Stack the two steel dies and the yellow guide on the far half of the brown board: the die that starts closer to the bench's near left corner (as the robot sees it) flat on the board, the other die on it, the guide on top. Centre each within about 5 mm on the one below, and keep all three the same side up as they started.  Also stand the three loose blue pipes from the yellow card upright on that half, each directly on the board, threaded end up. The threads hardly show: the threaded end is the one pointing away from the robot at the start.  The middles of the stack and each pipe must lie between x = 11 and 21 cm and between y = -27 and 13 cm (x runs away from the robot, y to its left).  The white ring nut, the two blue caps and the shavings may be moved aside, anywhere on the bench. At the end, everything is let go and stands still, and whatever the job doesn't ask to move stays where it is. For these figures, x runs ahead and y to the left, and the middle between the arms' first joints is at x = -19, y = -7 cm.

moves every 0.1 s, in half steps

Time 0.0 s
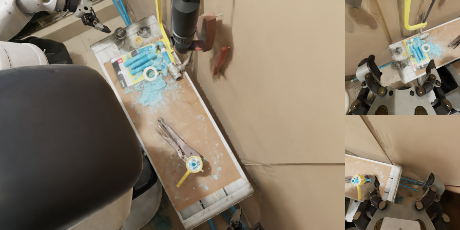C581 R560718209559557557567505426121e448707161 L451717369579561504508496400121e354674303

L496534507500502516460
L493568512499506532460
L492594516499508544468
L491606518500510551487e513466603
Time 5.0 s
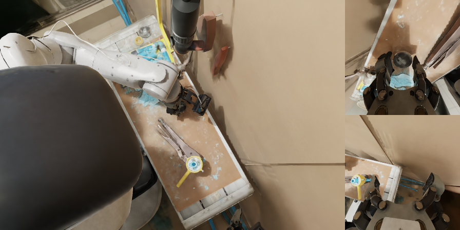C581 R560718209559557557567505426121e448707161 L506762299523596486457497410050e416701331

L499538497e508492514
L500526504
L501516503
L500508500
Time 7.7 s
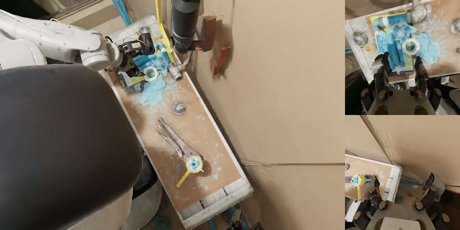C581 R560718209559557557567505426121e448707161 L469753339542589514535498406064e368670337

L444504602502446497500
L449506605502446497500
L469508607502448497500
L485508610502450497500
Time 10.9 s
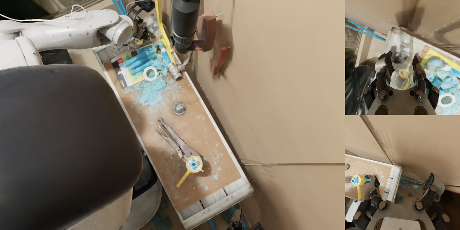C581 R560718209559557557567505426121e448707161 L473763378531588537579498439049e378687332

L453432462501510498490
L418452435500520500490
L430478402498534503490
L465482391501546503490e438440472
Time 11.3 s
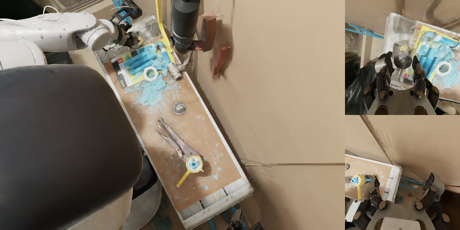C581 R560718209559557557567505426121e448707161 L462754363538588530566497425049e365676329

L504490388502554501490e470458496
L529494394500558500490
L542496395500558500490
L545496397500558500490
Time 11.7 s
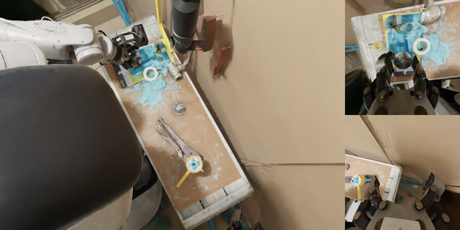C581 R560718209559557557567505426121e448707161 L467753341547588512530498405049e364670333

L559496393500558500490
L568494394500558500490
L582494398501554498490
L590496404501550498490e580578506
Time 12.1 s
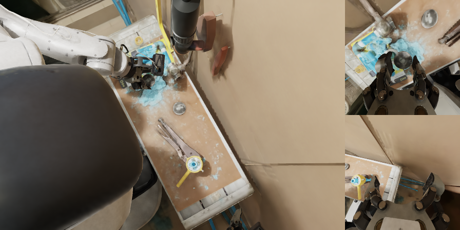C581 R560718209559557557567505426121e448707161 L480753320547588493490498401049e376677340

L601494409499546497490
L609494416499542497490
L600500427499536497490
L586508437499530497490
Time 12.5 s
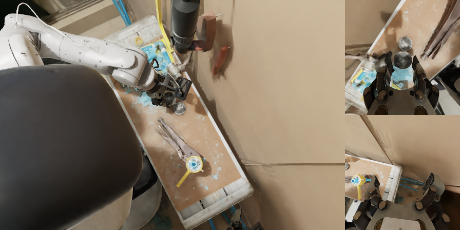C581 R560718209559557557567505426121e448707161 L499754303543588479461497408049e394692338

L552528464499518497490
L525542485501506498490
L504532498e503512483
L500508496e500508488
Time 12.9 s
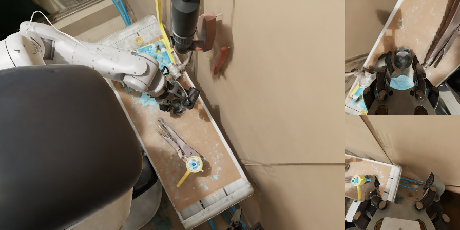C581 R560718209559557557567505426121e448707161 L504759300542588477456498410049e401696335

hold
hold
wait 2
L511510493
L522522487
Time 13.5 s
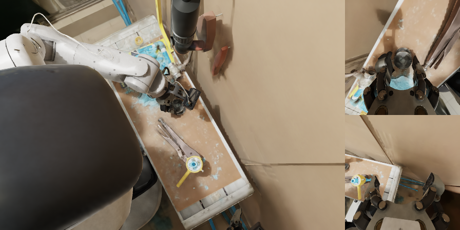C581 R560718209559557557567505426121e448707161 L505761299542588478457498410049e402697334

L515522490
L507516497
L502510501
hold
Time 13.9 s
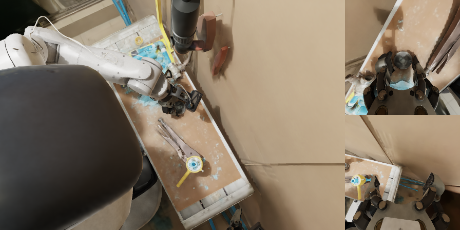C581 R560718209559557557567505426121e448707161 L506764299542588477457498410049e403699332

hold
hold
L501500498498500499516
L501500498498500499516
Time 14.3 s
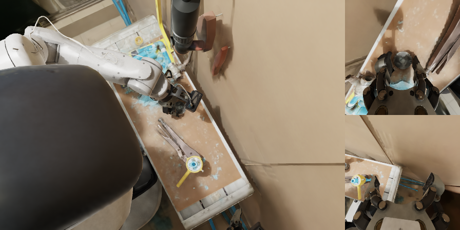C581 R560718209559557557567505426121e448707161 L507764298543587477456498410056e403699332

L500500500500500500512
hold
hold
hold
hold
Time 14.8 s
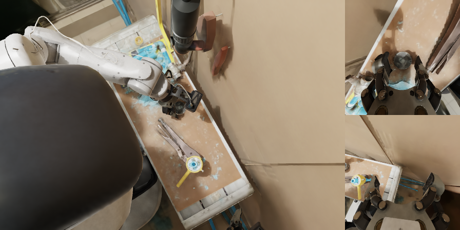C581 R560718209559557557567505426121e448707161 L507764298543587477456498410063e403698333

L494470506500502500481
L488438512500502500481
L463442546497506493488
L434464575496510491500
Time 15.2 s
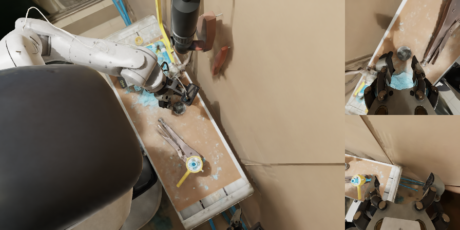C581 R560718209559557557567505426121e448707161 L502754304544586473453497412045e397692338

L415490596497512493500
L414494593495512492500
L413500599497512493500e428404534
L414502600499512495500e445410525
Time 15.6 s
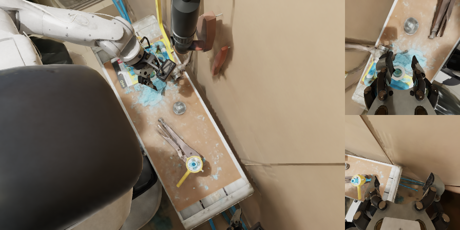C581 R560718209559557557567505426121e448707161 L486752322547581465444497417045e382673348

L423504605496510495500
L430508610496512495500
L439512617497512493500
L446512617496512495500
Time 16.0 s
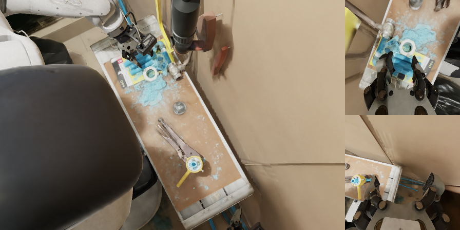C581 R560718209559557557567505426121e448707161 L472753343547577457435497424045e379662352

L458514622494512494500
L470512624495512492500e544516519
L482510604495508492500e551514524
L488508586498508496500
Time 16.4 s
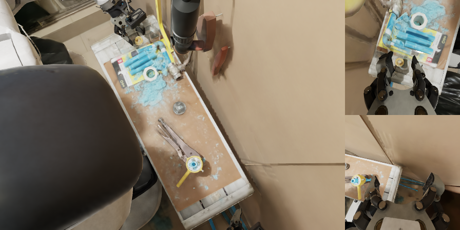C581 R560718209559557557567505426121e448707161 L465755365546573449428497431045e386664355

L497504547
L506500517
hold
hold
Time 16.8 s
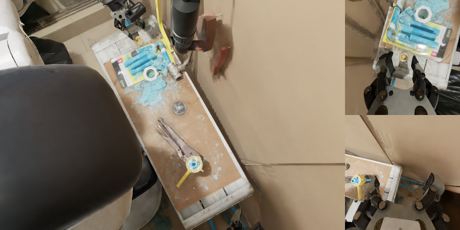C581 R560718209559557557567505426121e448707161 L465756369546572449427498431045e389666356

hold
L508520486
L516538477
L510542483
L505536496e521510503
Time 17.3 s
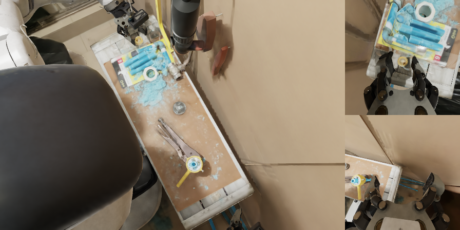C581 R560718209559557557567505426121e448707161 L467763366546572448427497431045e391671355

L502524501e518498509
L499514502
L501504503501498498467
L502502501501498498467
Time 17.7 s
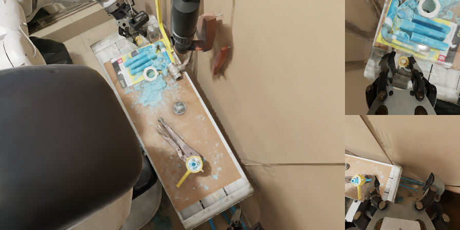C581 R560718209559557557567505426121e448707161 L468765366547572449428498431031e393671355

L498502499500500500478
L500502500500502500485
L500502500500500500485
L500500500500500500485
